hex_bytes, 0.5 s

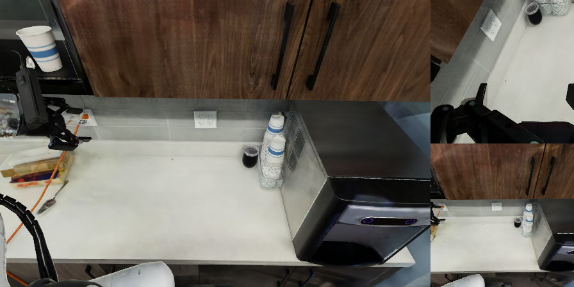R -366 427 528, 52 59 62, 40 47 -78, 89. Camera 1004, 1 68 73, 100 -2 0

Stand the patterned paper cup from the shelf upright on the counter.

7A845F536A8B8E2455000
